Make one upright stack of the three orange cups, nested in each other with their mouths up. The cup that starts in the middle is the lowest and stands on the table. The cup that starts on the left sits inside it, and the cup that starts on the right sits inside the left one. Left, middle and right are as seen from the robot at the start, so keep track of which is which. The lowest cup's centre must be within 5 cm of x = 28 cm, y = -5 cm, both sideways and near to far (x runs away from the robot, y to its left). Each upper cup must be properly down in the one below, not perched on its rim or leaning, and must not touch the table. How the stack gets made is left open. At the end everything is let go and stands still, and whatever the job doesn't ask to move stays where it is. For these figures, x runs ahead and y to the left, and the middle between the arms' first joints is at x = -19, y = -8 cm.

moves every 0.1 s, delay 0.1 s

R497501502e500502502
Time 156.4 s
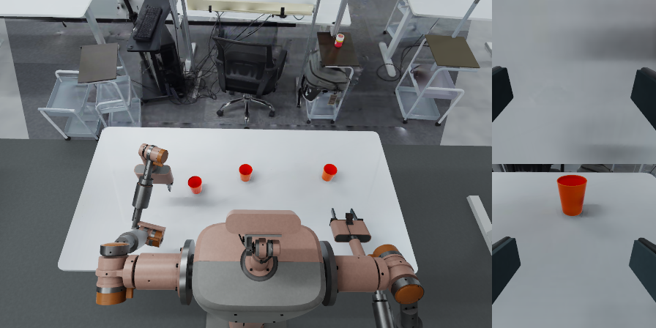C557 R615812391501540591600500499078e627782242 L409808413499600499600500498078e401786352

R487504508500499503500e498507509
R473507516500496506500e496515518
R459510524499494508500e495522529
R446511532499492510500e494527539
R433509538499489510500e493530549
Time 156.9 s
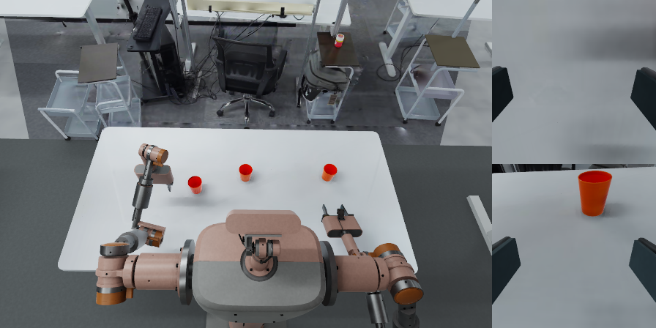C557 R603816398492541591600507505078e626788251 L410808413499600499600500498078e401786352

R422506541499487510500e493530558
R413502542498485509500e492528566
R407497541498483507500e492524574
R405493539499481504500e492518579
R407491535500480501500e492511582
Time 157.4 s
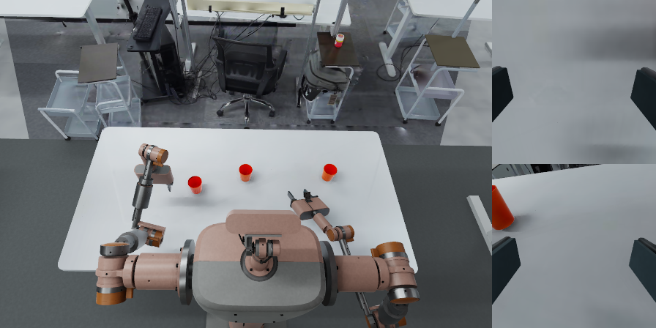C557 R562819419464542583593521530078e623801282 L410808413499600499600500498078e401786352

R412490531500480499500e492504584
R421490527500480495500e493496583
R432491525500482492500e493489581
R444492523500484490500e493483576
R455494521501486489500e494479568
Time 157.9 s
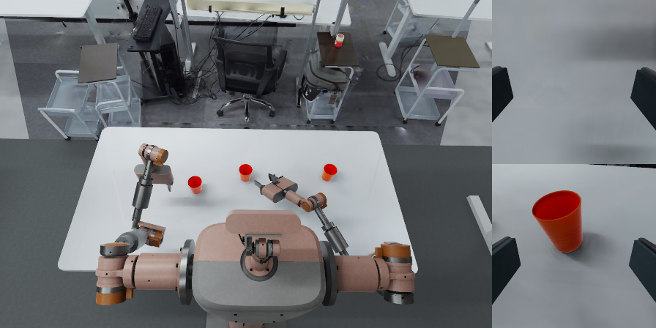C557 R521816435442548565579514560078e619800325 L410808413499600499600500498078e401786352

R467495521502489489500e495477559
R477496519502491490500e496477550
R485496517501493491500e496479540
R490497513501496493500e497483529
R494497507501498496500e498489517
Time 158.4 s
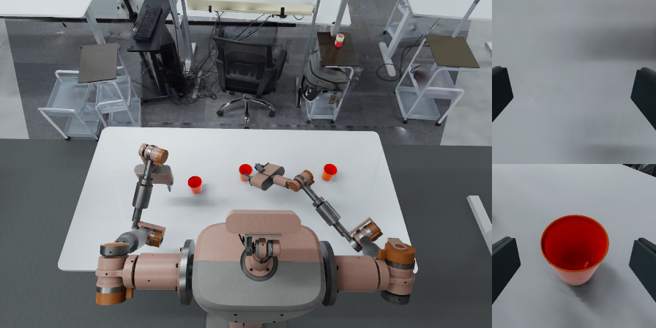C557 R512814445442557558570499571078e618790348 L410808413499600499600500498078e401786352

R496499501e499496506
R497500499
R498500498
R498499497
R497499497
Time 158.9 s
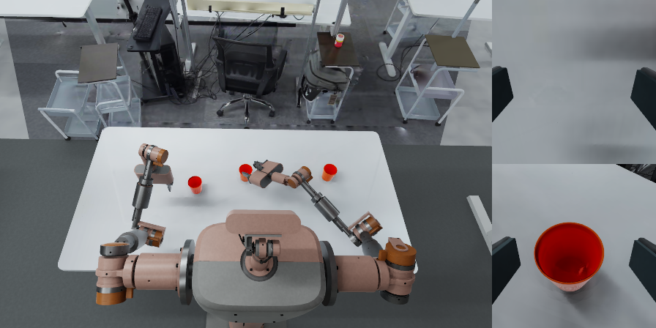C557 R511814445442557558570498571078e617788352 L410808413499600499600500498078e403786353

R497499498
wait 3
L510503506500502500500e504499503
L536511521500506499500e514495511
L565519534500510499500e525490520
L581522536500513499500e531486524
L577519529500512500500e530485522
L552512518500508501500e521489515
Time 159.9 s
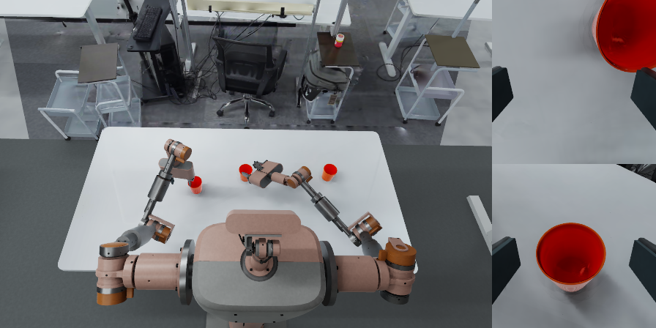C557 R511814445442557558570498571078e617788352 L435815425500600499599499484078e410783359

L523505507500504501500e509495507
L505501501
hold
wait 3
R497504501 L499503502
R495509502 L499506503
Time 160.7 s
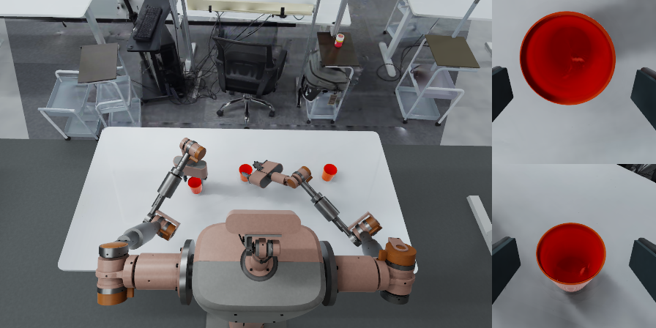C557 R510814445442557558570498572078e617788352 L445818428500600499598500478078e414780362

R494510503 L499507502
R494510504 L499506502e489499501
R494509504 L499506502e488498502
R494508504 L498507502
R495507505 L499506502
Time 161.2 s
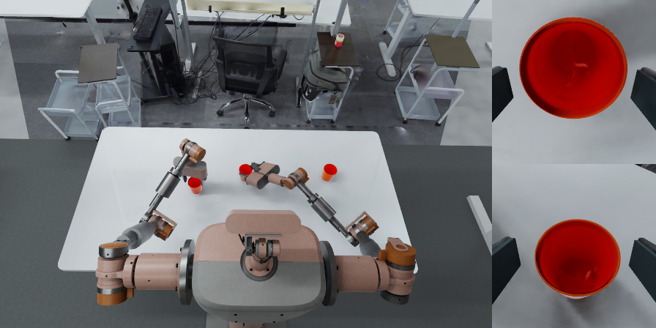C557 R508819446442558558570499571078e614788352 L445821430500600499598500479078e412780363

R495507505 L500506501
R496506504 L500505501
R496506504 L500505501e491498501
R496505504 L500505501e490498501
R496505504 L499506500
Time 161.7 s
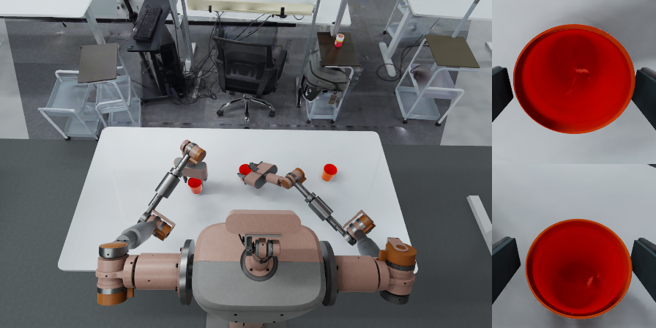C557 R505822449442558558570499571078e612788353 L445824430500600499598500479078e410780363

R497504503500500500495 L500504501500500500495
R498503502500500500495 L500504500500499500495
R499501501500500500492 L500502500500500500492
R499500500500500500492 L500501500500500500492e495499501
R500496500500499500492 L500496500500500500492
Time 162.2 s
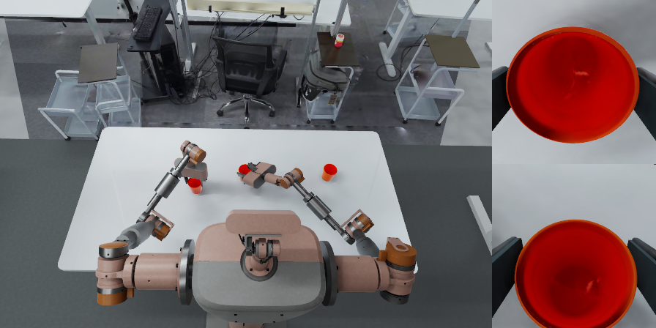C557 R504823450442558558570499571068e610787354 L445825431500600499598500479069e409779363

R500491500500499500492 L499492500500500500492
R500489501500500500495 L500489501501500500492
R500489501500500500495 L501489500500500500495
R500489500500500500506 L500489500500500500506
R500488500 L500489500
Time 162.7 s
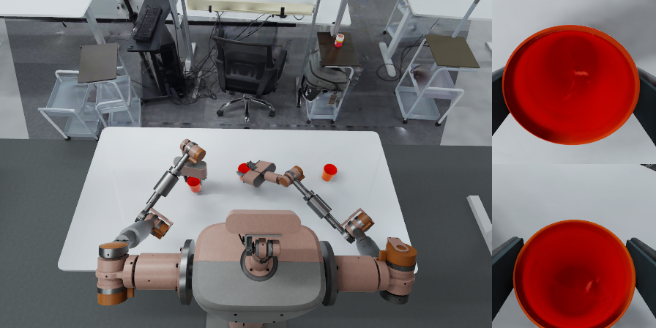C557 R504819449442558557569499572068e610786355 L444821431499600499598501479068e408778364

R500488501 L500488501
R500488501 L500488501e494493506
R500493501 L500493501e494495505
R500497501 L500498500
hold
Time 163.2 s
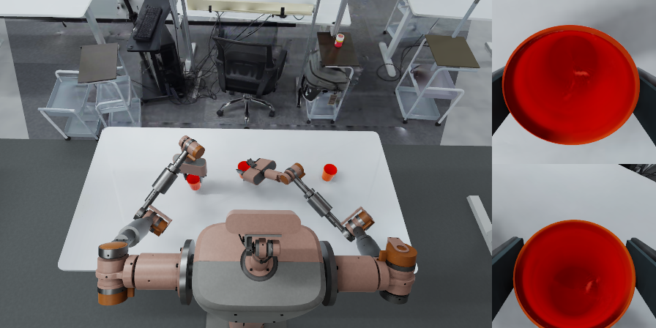C557 R503815449442558557569499572068e611786355 L445817431500600499598500479068e407776366

hold
R500501490
R499503480
R498504472500501500500
R499505469
R498504467500501499500
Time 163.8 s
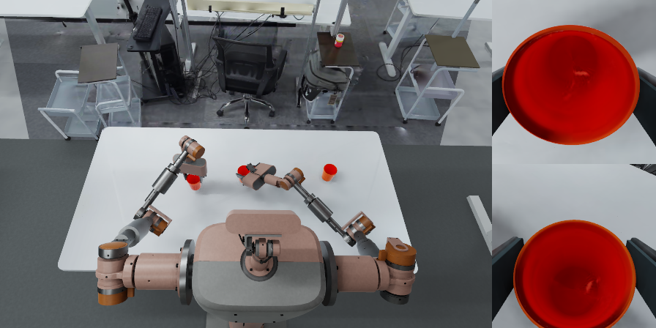C557 R503816441442558558570499571068e612789351 L445816431500600500598500479068e407776366

R498504467500502500500
R497506468
R498509468500501500500
R498512472
R498514476
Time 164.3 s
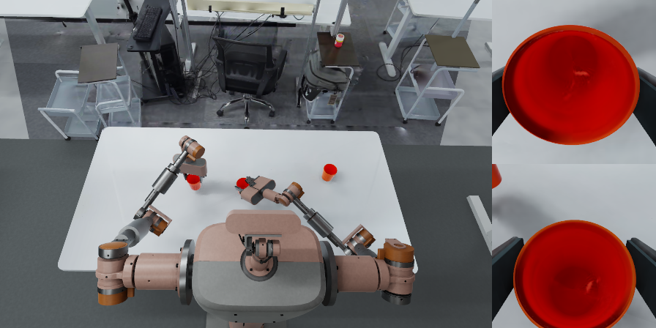C557 R502819426444558559572499569068e612796340 L445816431500600500598500479068e407776366

R499512484
R500510490
R500507495500500500514
R500504497501500500510
R500502498
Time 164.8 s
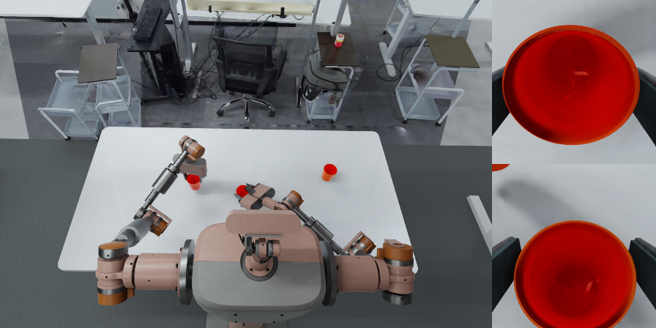C557 R502823420444558559572499569075e613798334 L445816431500600500598500479068e407776366

hold
R502491498498500498500
R504482495495500496500
R506473494493500493500
R507468493491500491500
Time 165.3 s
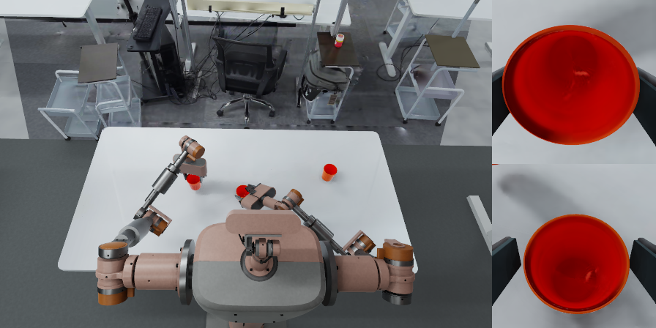C557 R504820417449565555572498569077e611797337 L445816431500600500598500479068e407776366

R506469494493500492500
R504473495495500495500
R502485498497500498500
R500494500
hold
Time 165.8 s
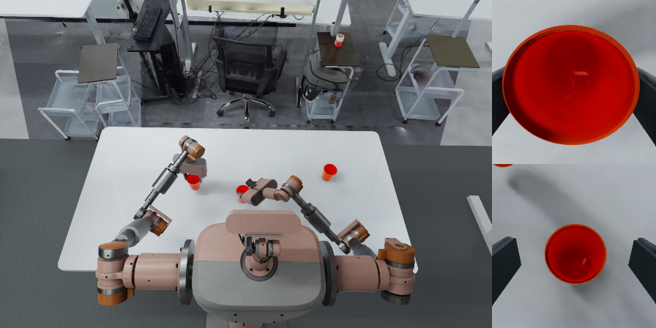C557 R506809415454574550572498569077e607792345 L445816431500600500598500479068e407776366

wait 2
R514503510499503498500e504499502
R552511534496512495500e515497504
R601518559491523493500e529495507
R645521570488531492500e542492508
R598511543492520495500e528494505
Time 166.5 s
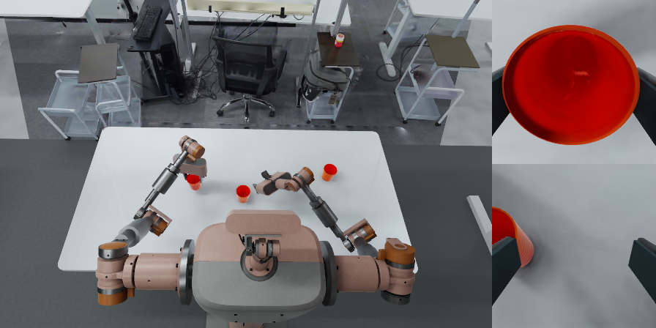C557 R541815434474582550588498548077e615791347 L445816431500600500598500479068e407776366

R609507534491522496500e530492505
R642504532488530497500e540488505
R606502522492522497500e530491503
R591496510493519499500e526490503
R595495504492520500500e527489502
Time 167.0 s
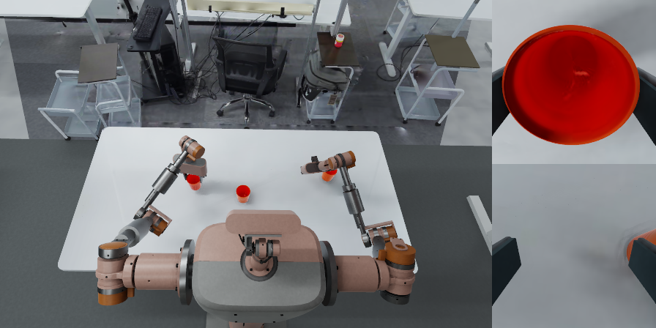C557 R592817446496591542599499513077e630786350 L445816431500600500598500479068e407776366

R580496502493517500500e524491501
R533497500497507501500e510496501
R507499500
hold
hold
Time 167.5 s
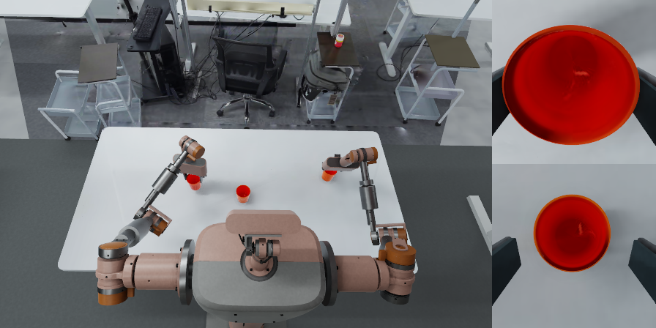C557 R614816447502593537600499497077e636784350 L445816431500600500598500479068e410774368

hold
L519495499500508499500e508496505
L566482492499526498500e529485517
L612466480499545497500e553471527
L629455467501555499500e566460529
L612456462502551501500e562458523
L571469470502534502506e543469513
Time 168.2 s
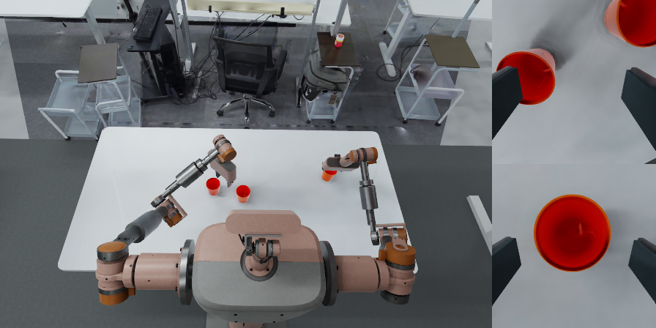C557 R614816447502593537600499497077e636784350 L487803421502600498565498424065e426765375

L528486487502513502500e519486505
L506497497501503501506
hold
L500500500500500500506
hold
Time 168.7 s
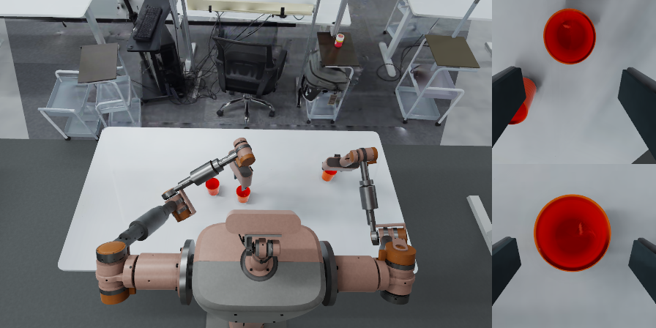C557 R614816447502593537600499497077e636784350 L500797415500600500548500412060e436758378

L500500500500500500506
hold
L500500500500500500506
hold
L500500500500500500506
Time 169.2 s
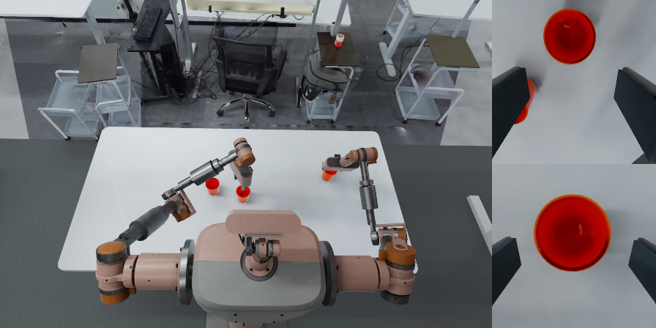C557 R614816447502593537600499497077e636784350 L500797415500600500548500412055e436758378

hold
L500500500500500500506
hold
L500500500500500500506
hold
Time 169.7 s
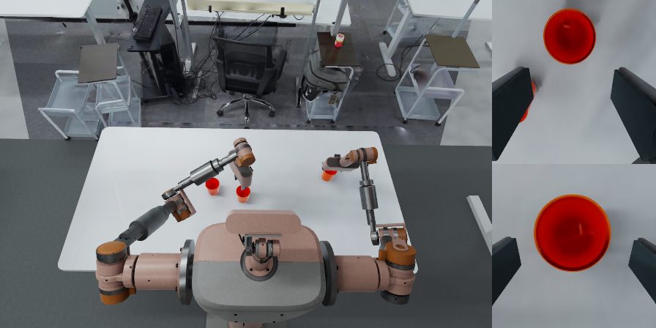C557 R614816447502593537600499497077e636784350 L500797415500600500548500412050e436758378

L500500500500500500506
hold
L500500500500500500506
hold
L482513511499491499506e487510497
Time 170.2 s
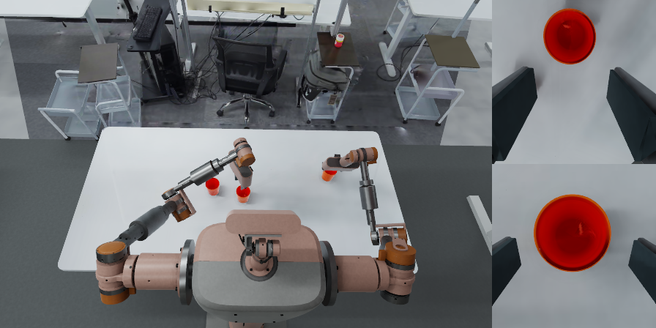C557 R614816447502593537600499497077e636784350 L500797415500600500548500412046e434759378

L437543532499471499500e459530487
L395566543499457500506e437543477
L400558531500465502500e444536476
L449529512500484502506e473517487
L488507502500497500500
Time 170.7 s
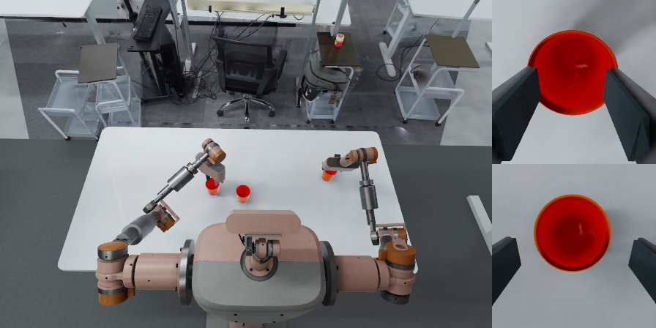C557 R614816447502593537600499497077e636784350 L464819429499600500584501446040e416771371

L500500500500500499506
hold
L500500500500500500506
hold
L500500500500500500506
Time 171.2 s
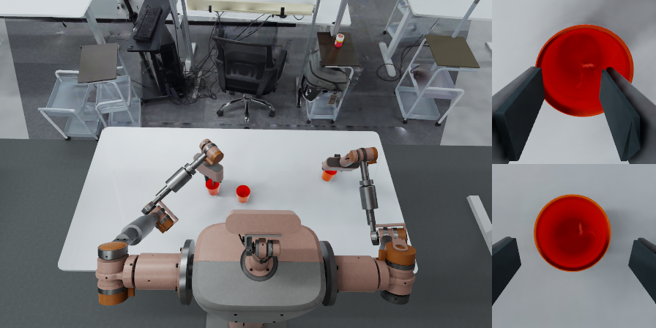C557 R614816447502593537600499497077e636784350 L465819429499600500584500445035e415772370

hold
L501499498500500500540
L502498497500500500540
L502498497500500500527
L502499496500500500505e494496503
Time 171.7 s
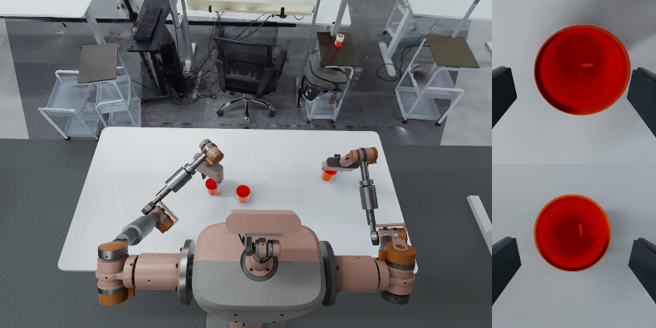C557 R614816447502593537600499497077e636784350 L465818429500600500584500445076e415772370

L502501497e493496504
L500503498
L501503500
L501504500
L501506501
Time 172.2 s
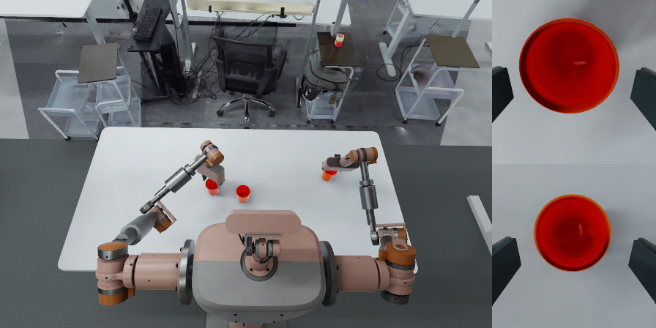C557 R614816447502593537600499497077e636784350 L467819427500600499583499445078e413772371

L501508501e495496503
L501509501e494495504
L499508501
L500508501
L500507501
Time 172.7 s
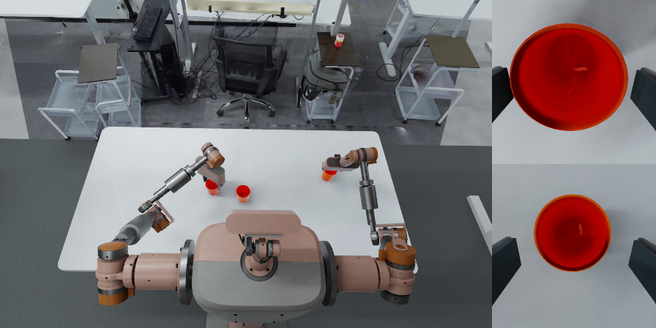C557 R614816447502593537600499497077e636784350 L467823428500600500584500445078e412771371

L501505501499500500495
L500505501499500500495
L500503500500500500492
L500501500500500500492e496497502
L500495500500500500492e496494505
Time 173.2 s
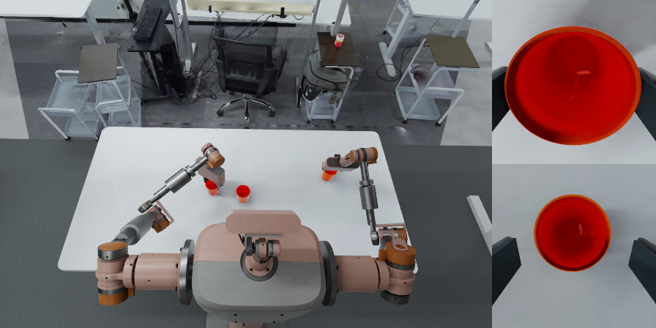C557 R614816447502593537600499497077e636784350 L467825428500600499584499445069e412771371

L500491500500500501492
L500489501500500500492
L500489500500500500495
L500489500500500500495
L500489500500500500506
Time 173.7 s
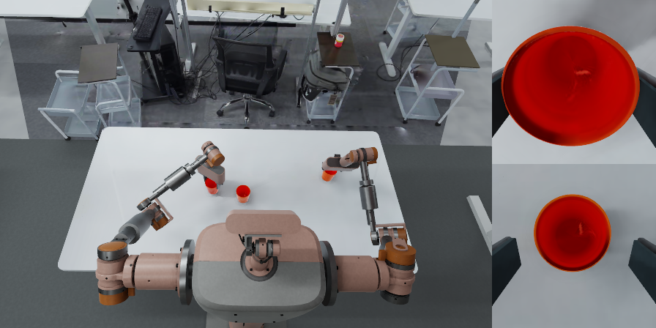C557 R614816447502593537600499497077e636784350 L466821428499600499584500445067e411769373

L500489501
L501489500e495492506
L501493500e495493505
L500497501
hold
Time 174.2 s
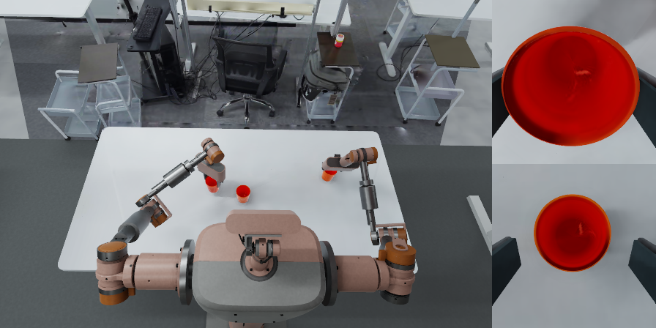C557 R614816447502593537600499497077e636784350 L467817428500600498584499445067e413765376

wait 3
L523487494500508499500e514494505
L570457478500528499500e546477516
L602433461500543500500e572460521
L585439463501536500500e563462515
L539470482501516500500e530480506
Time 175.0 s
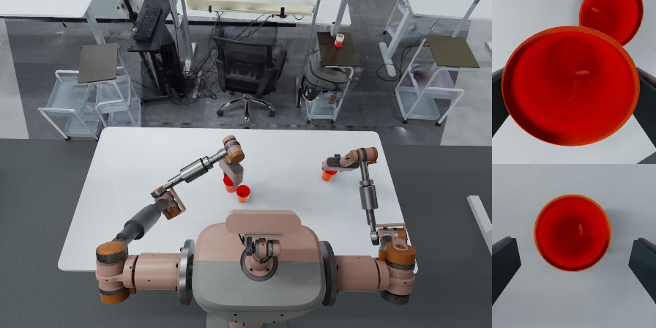C557 R614816447502593537600499497077e636784350 L494799418500600499555499417067e426757380

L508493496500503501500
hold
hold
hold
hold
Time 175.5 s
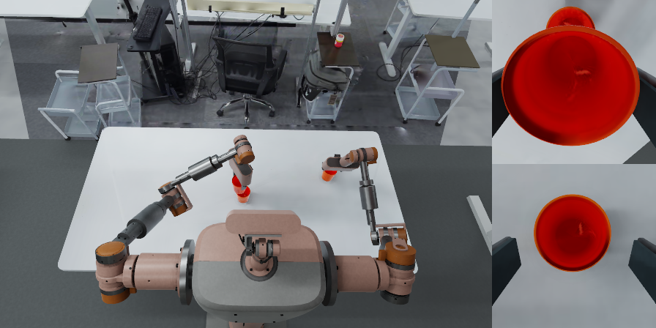C557 R614816447502593537600499497077e636784350 L500795415499600499548499412067e433753382

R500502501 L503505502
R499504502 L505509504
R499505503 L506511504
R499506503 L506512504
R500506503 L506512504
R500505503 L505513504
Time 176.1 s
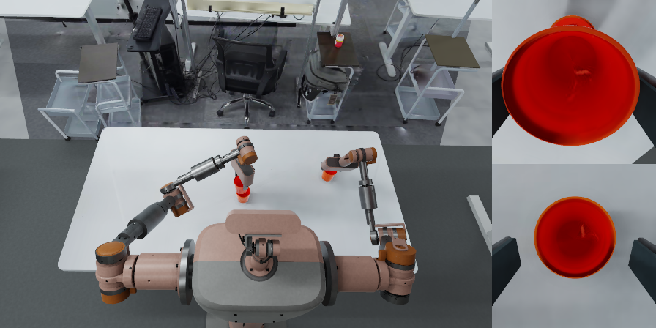C557 R613818448502593537600500496077e636784350 L502800417499600499549499413067e435753381

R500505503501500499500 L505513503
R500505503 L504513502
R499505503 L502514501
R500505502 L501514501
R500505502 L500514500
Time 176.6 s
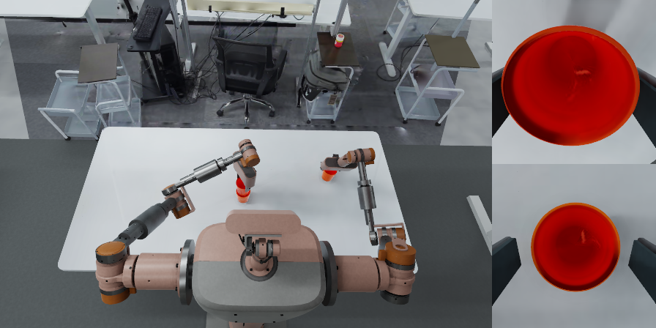C557 R613819450502592538600499496077e635784350 L504805418499600499549499413067e436754380

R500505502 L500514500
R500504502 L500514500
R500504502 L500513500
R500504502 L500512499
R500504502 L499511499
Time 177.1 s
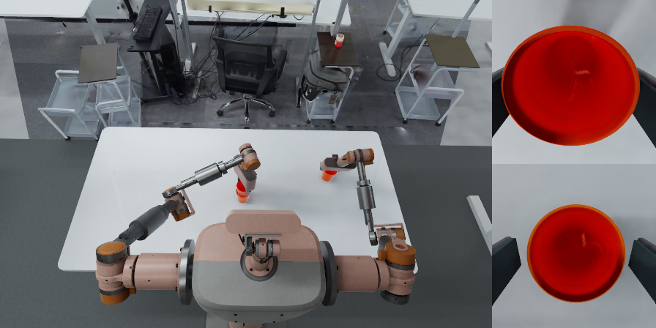C557 R613822451502592538600499496077e635784350 L505812418499600499548499412067e436757379

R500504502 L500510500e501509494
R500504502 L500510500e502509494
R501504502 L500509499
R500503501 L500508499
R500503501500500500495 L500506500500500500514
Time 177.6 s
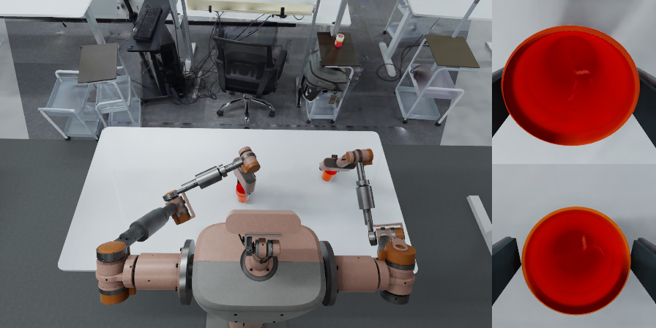C557 R613824452502593538600499496077e634785350 L504817418499600499549499413067e436760377

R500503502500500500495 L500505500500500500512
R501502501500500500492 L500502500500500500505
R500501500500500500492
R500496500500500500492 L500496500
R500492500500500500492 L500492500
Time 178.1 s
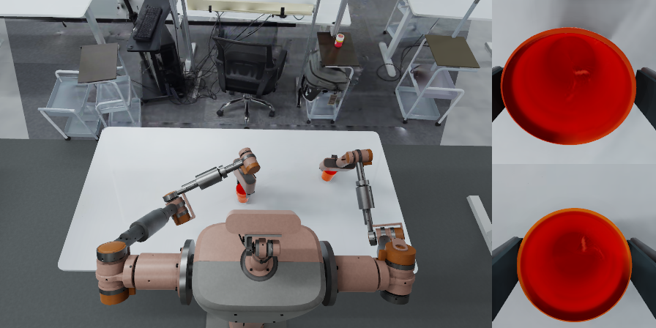C557 R613824452502593538600499496068e634785350 L504818418499600499549499413078e436760377

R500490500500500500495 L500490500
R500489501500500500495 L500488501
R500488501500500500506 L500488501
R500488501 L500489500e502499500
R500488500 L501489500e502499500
